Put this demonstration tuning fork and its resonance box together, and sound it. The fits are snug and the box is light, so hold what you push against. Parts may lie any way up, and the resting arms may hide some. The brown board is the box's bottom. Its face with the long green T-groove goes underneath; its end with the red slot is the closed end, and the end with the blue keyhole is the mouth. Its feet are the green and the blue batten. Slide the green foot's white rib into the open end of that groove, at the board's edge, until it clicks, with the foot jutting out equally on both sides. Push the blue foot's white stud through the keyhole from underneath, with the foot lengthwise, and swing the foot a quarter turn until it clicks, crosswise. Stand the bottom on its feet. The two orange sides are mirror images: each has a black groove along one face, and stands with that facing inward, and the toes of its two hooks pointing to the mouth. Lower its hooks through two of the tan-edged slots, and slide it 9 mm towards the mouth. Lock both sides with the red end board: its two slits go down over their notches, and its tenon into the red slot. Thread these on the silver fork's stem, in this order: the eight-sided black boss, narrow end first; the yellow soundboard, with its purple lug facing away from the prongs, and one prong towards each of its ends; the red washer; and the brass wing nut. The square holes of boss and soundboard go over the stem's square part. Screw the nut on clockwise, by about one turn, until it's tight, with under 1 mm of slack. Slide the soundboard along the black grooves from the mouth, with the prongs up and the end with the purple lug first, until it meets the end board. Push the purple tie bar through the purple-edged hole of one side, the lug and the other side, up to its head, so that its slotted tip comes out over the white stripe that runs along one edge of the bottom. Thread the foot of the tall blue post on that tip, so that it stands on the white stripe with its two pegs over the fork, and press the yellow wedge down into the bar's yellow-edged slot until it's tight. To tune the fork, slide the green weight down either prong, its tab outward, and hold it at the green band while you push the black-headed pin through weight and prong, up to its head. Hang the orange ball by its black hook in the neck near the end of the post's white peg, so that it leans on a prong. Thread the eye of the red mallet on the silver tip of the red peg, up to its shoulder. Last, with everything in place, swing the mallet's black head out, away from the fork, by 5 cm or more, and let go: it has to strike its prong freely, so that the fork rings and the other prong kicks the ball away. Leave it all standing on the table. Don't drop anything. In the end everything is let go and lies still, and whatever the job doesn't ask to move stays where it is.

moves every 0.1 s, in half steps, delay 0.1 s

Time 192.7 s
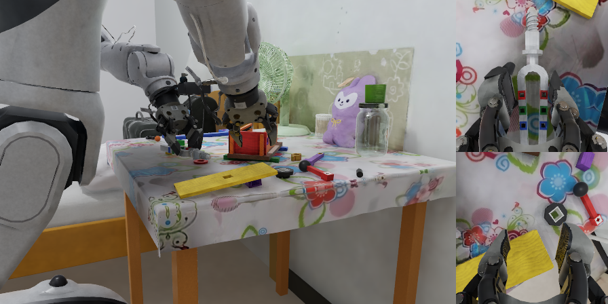C512 R514536432529578556596480478059e481454326 L475544449543574449423501437039e392480534

R528530507507582520500 L503494499
R527520513505576524500 L503494499
R523518513503570527500e511558557 L503496499
R520510514503552523500e511542548 L503496499
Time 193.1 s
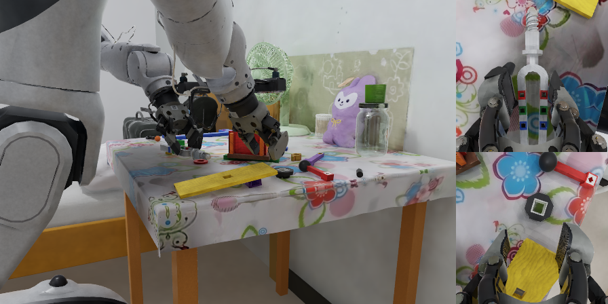C512 R520541431545581537573491432059e480466333 L475544449543574449423501437039e392480534

R520504514503536515500 L503496499
R512502507501520510500 L503496499
R506500506501508503500 L503496499
R504500500 L503496499
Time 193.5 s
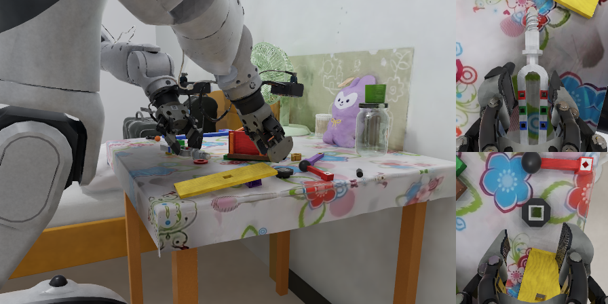C512 R523543432543587525551500414059e481473340 L475544449543574449423501437039e392480534

L503496499
R504500498
R504500498
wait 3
R508514502
R515528506
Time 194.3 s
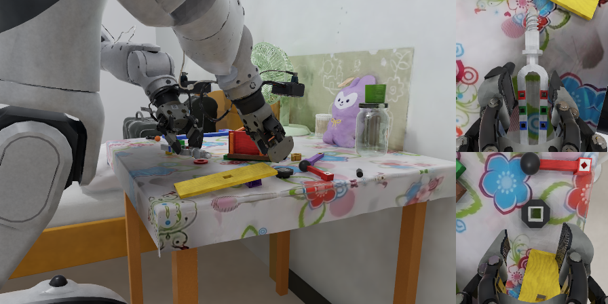C512 R524544432543587525550500413059e481473341 L476543449543574448423501437039e392480534

R519542511
R522550515
R513538510
R505520507e486520513
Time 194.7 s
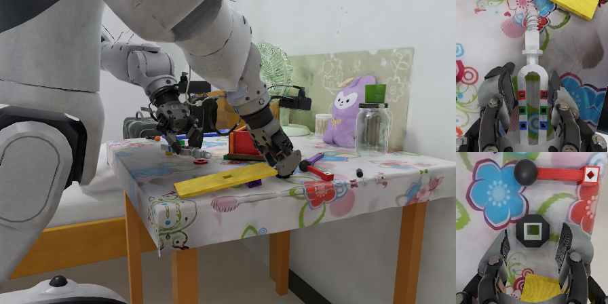C512 R528551434544586525550500413059e481476345 L476543449543574448423501437039e392480534

R500508504502500501460e483516506
R496506502501502503460
R496504500499502502462
R497502501500500500466
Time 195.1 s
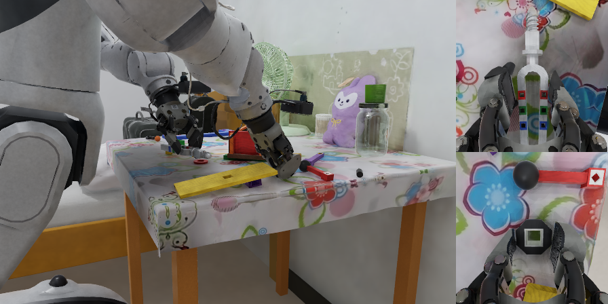C512 R529553435544586525549500413043e479479346 L476543449543574448423501437039e392480534

R498502499500500500466
R498504499500500500466
R498502499
R497502498
R497502498
R497504498
R497504498
R497502498
R497502498
R497504498
R497502498
R497490498 L508492507496498495490
R497476498 L514484515491496492490
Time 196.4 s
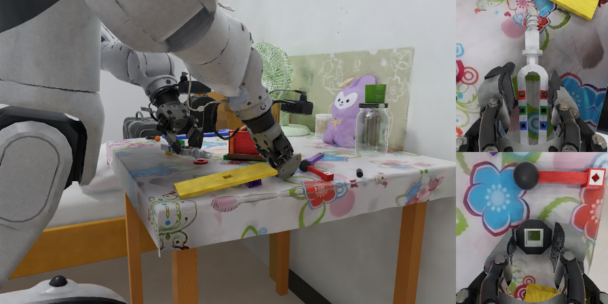C512 R529553435544586525549500413043e479479346 L476543449543574448423501437039e392480534

R499448506502496504490 L531466534484494484490
R499428513506492506490 L544452548477492475490
R500414528512484511490 L561434570468488468490
R494412538516478521490 L569426581464486463490
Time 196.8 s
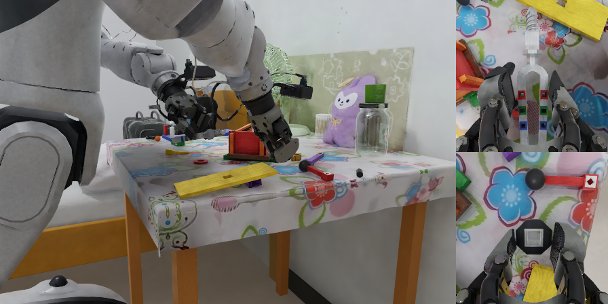C512 R527542437538588529553505415043e482475344 L484533455557556440426502433039e388476538

R496392551524476526490 L572428588465484464490
R495376560531474530490 L567432580465484464490e488504493
R496368562538480531490 L555448564472488472490e495512485
R498368563541486533490 L541464549479490481490
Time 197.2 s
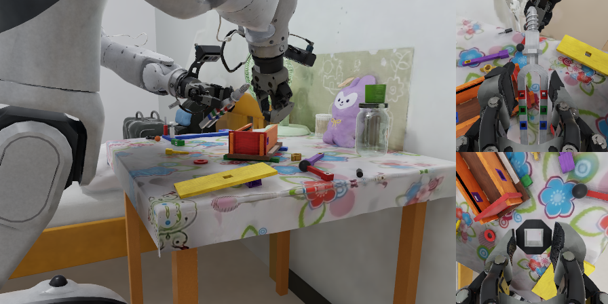C512 R523521448511586550563533430043e487471344 L499517471574522436434503425039e384474541

R494380561542490531490 L523478527488494489490
R495390557542496527490 L509494512494498494490
R489424547532500521490
R487454539524500514490e499508509
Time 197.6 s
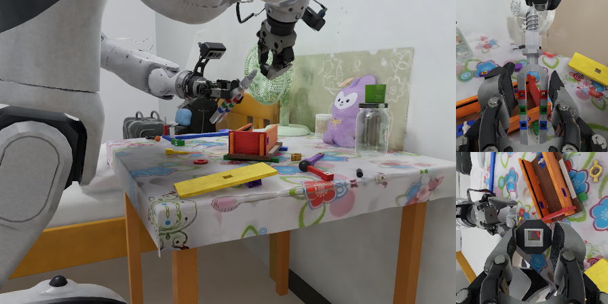C512 R521498460490568573557564448043e489472347 L503512476577510437437502423039e385475539

R481488528514500508490e498506503
R483514518
R484514512
R490506506
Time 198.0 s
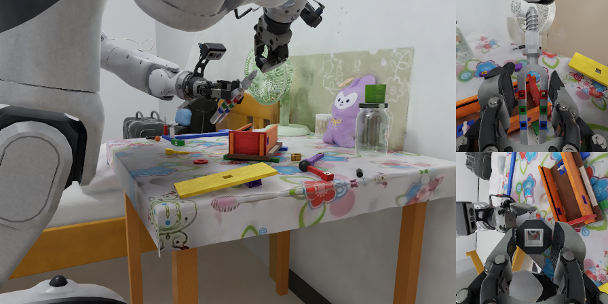C512 R518495465487561578553571453043e488473349 L503512476577510437437502423039e385475539

R496502502
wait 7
R499500502502498501490
R501502503
R502504501
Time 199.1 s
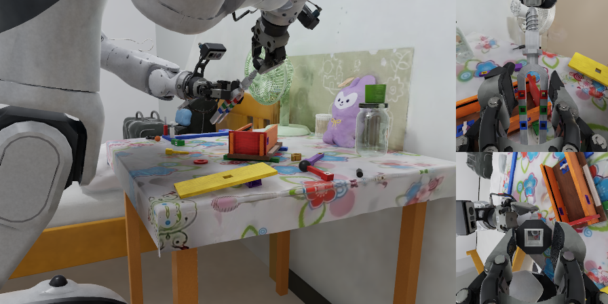C512 R517496466487560579554571454043e488474349 L503512476577510437437502423039e385475539

R500504500502498501490
R496506502
R495508504
R494510506
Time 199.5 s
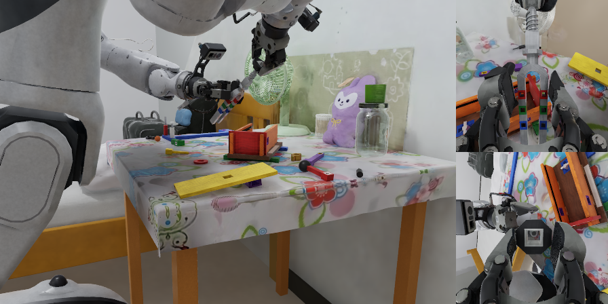C512 R517497466486560579554572456043e488474349 L503512476577510437437502423039e385475539

R494510506
R493510505
R493510505
R493508505
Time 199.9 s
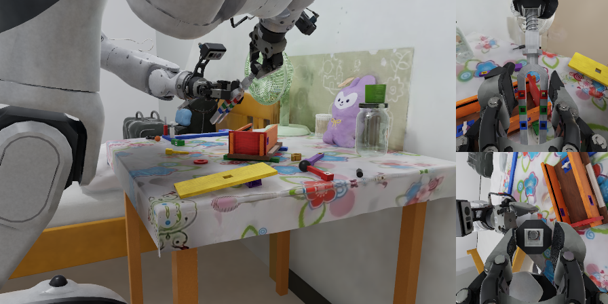C512 R516498468486560579554572456043e487475350 L503512476577510437437502423039e385475539

R495506504
R496504502
R496504502
R498504503
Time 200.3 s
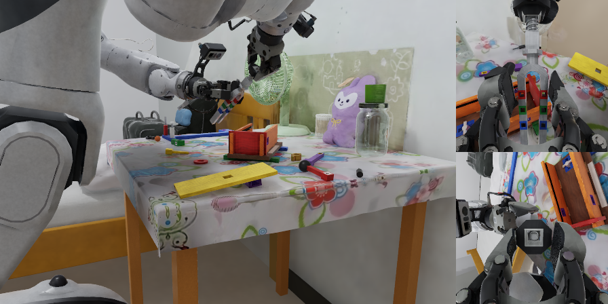C512 R515500469486560579554572456043e487476350 L503512476577510437437502423039e385475539

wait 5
R500500500
R498502499
R497502501
R497504501503500499490
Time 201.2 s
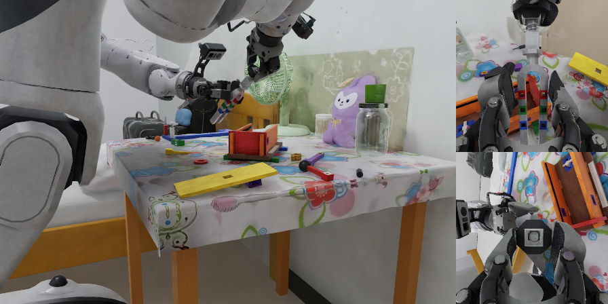C512 R515500469486560579554572456043e486476351 L503512476577510437437502423039e385475539

R495506504
R494508503
R493508505
R490510506
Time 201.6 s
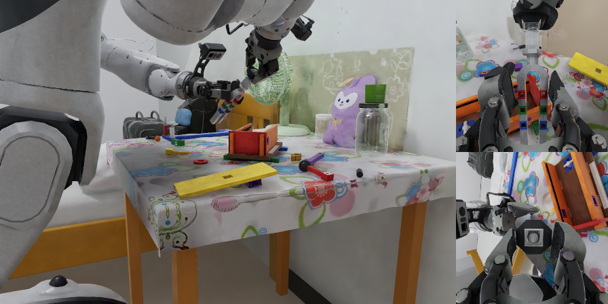C512 R514501470486559580554572456043e486476350 L503512476577510437437502423039e385475539

R490508506
R490506506
R494506503
R496506502
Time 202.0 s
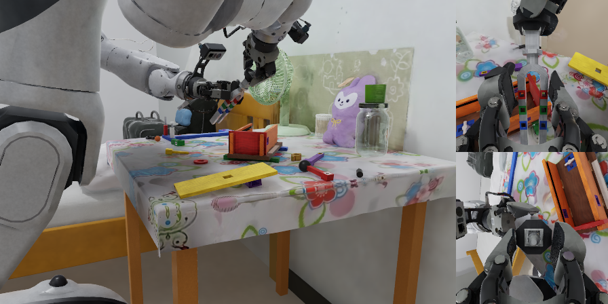C512 R513503471486559580554572456043e485477351 L503513476577510437437502423039e385475539

R496504502
R496504502
R497502501
R496502500
R496502500
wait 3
R499498497
R502496497
R503494495
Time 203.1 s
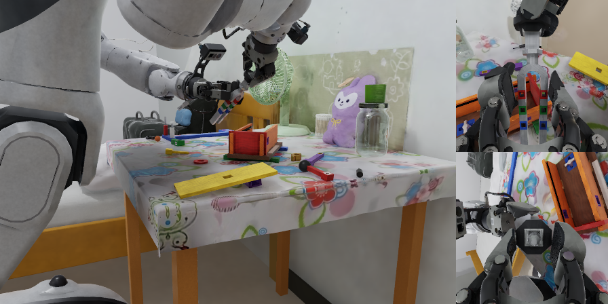C512 R512503471486559580554572456043e485477351 L503513477577510437437502422039e385475539

R505496496
R504496498
R504498498
R504498498
R504498498
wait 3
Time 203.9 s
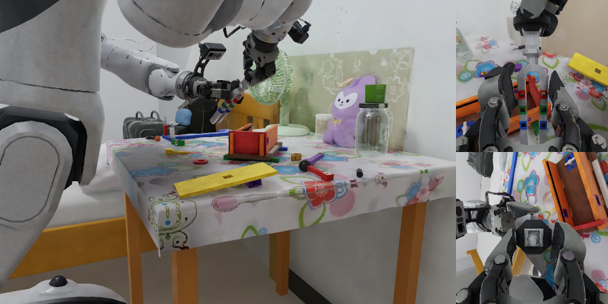C512 R513503470486559580554572457043e485477351 L503512476577510437437502423039e385475539

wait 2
R500500500
R497500501
R496500502497504501490
R494502503494508503490
R495502504501500498490
R497500505508488493490
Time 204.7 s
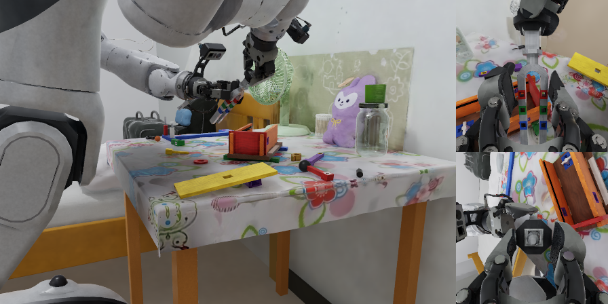C512 R513503470488561579551572453043e485477351 L503512476577510437437501423039e385475539

R501504503505492496490
R501506498
R498504499495506504490
R497504498492510507490
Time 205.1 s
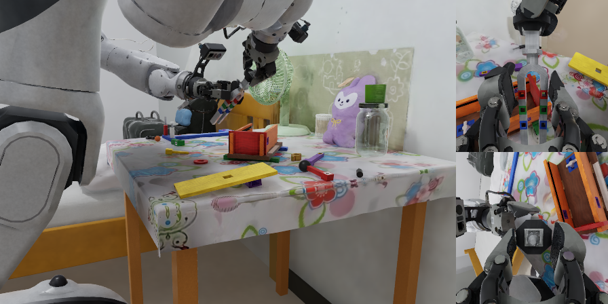C512 R513503471486559580555572457043e485477351 L503513476577510437437502423039e385475539

R493500500501500498490
R494498503509488492490
R496502502504496498490
R498502503495506504490
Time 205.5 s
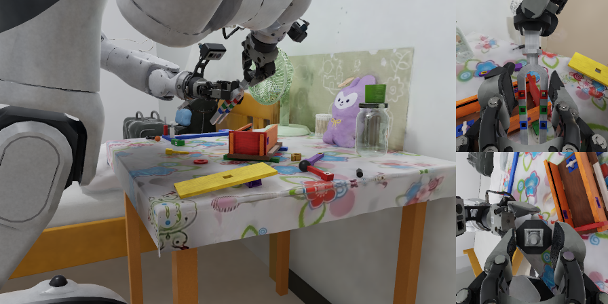C512 R512502471486558580557571459043e485477350 L503512476577510437437501423039e385475539

R498502503498504503490
R496502502
R497504501
hold
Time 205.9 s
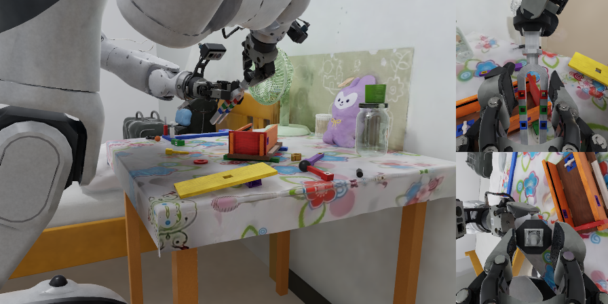C512 R512503471487559580555572456043e485477351 L503513476577510437437502423039e385475539

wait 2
R501498498
R502496497
R504496498
R502496497
hold
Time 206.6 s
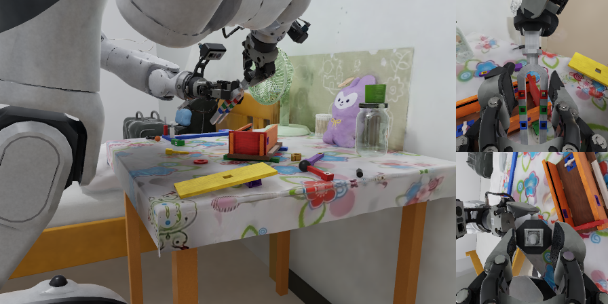C512 R512503470487559580554572456043e485477350 L503512476577510437437502423039e385475539

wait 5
R499500502
R498502503498498499490
R498502503
R499502506
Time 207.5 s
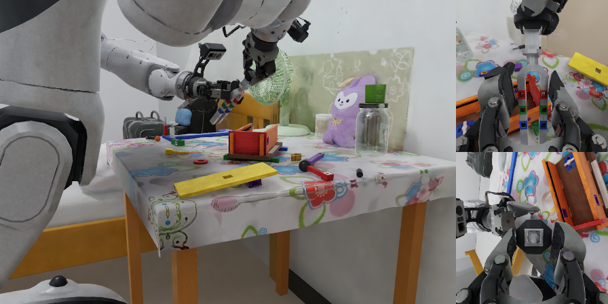C512 R513502470486559580555571456043e485477350 L503512476577510437437502423039e385475539

R499504506501498498490
R499504506502496497490
R498504503504496498490
R499506502504496498490
